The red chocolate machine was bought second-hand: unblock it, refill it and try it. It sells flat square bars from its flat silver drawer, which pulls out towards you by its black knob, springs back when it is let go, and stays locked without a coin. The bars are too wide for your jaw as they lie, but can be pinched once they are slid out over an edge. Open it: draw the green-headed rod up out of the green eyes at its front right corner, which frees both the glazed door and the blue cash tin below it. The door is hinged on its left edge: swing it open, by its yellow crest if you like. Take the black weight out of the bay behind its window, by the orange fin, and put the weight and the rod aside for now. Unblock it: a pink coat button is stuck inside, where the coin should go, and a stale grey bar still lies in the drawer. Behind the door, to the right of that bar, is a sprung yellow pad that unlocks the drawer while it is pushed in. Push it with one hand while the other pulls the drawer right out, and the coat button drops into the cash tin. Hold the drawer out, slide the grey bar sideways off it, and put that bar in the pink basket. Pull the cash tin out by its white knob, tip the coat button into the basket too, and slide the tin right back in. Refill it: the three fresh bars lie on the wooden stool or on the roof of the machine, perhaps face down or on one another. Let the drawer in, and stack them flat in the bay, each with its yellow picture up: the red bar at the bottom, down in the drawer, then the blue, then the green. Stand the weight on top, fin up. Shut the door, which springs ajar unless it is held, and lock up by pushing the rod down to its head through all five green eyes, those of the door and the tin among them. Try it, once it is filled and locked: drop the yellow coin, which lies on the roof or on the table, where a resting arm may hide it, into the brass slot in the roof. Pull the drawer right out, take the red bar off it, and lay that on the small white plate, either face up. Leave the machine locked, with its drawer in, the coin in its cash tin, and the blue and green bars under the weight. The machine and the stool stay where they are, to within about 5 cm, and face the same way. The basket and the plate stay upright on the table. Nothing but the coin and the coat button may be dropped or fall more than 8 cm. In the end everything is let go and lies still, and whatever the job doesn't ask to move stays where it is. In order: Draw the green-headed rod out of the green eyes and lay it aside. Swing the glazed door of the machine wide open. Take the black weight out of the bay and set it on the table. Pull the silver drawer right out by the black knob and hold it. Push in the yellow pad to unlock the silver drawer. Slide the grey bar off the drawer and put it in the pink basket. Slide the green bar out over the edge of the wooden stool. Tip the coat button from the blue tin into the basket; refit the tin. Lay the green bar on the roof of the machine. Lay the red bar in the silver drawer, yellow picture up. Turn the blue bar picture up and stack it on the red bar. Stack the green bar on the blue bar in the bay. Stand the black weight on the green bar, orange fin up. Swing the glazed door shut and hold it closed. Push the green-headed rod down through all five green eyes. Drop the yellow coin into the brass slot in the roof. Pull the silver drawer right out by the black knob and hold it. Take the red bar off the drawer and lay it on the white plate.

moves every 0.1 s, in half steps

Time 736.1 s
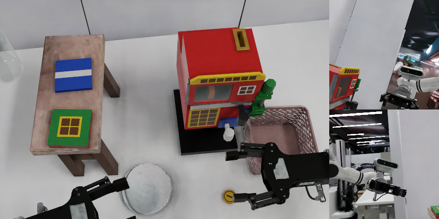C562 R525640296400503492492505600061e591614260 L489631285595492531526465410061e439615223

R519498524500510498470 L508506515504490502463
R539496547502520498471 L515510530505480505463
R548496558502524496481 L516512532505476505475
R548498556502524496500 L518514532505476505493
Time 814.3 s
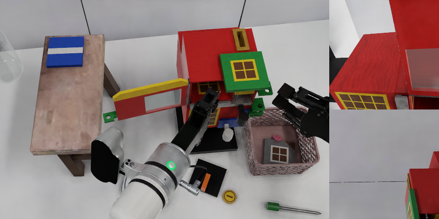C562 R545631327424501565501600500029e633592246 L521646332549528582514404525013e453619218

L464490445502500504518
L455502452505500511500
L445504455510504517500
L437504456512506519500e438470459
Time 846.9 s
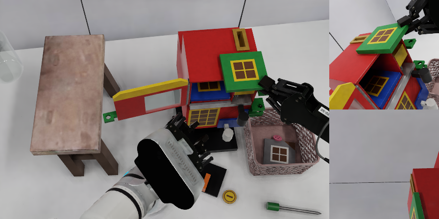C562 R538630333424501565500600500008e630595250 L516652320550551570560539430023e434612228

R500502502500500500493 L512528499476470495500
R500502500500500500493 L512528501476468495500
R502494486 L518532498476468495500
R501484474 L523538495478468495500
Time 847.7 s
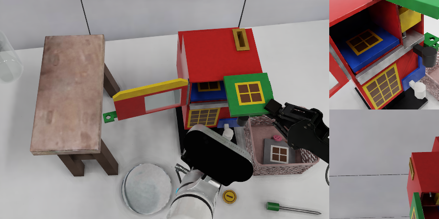C562 R538630321424503565502600498008e633594241 L523668318524569568587516453023e459618235

R471526476488500484493 L534548484492484497500
R466528482485500486493 L534548482492486499500e517472582
R481514490491500493493 L523522493e511476564
R482512496493500495493 L509518493502504498500
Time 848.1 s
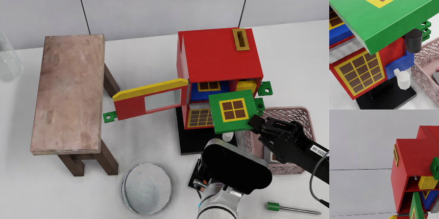C562 R533635318424515563511599491008e633595237 L529676315520572566591512460023e462615246

R482514502493502491493 L495530489503504494500
R480512500493500493493 L493534487502504496500
R482510500492500497493 L495526489502504496500e481492510
R488508503495500495493e487516488 L499520490e482490516
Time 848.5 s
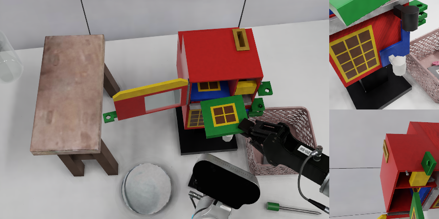C562 R530638317425522563517598486008e631597236 L529681312524570567590508458023e458615246

R488502501 L494514497502504498500
R490504501498500496493 L498510496
R492504501 L496512496
R492502501498502500493 L498512496502502498500
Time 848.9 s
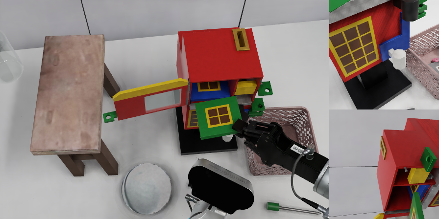C562 R528639318426525562519597484008e629600234 L529684311527569567590508456023e456614246

R492504501498502498493 L501512494
R492502501 L499512494500502498500
R496498502 L498506498
hold
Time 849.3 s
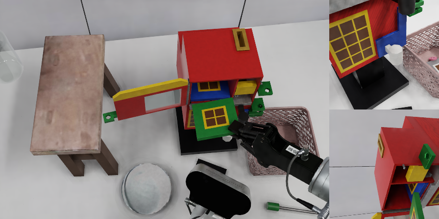C562 R527640318426526562520596483008e627601233 L529686310528569567589507455023e455615245

hold
hold
R501498510 L482526498505500493500
R502496518 L466548496510500487500
R498496532 L455562491510500487500
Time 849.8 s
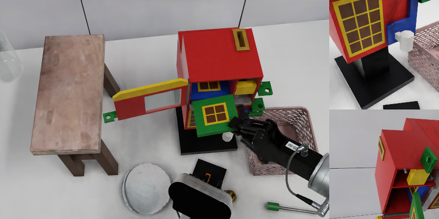C562 R527640319426526562520596483008e627601234 L525690310531565570590503457023e452616241

R497500542 L465556492512502485500
R497500544 L485548494507504493500
R495498542 L502536500e527510479
R495498542 L519520508e531508492
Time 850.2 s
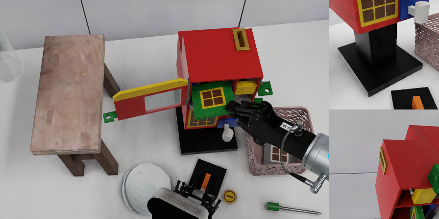C562 R526641328426527562520596482008e626601243 L520701310536559572590500456023e453618233

R497498542 L513520506
R499496530 L509508505
R498496514 L510498503
R498500504498500500514 L504498502
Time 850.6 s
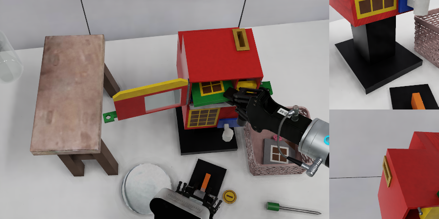C562 R526640333427526563520597483008e626600248 L521703311536559572590500456023e456619233

R498500502498502500513 L504498502
R500498502500500500510 L504498500
L504498500
hold
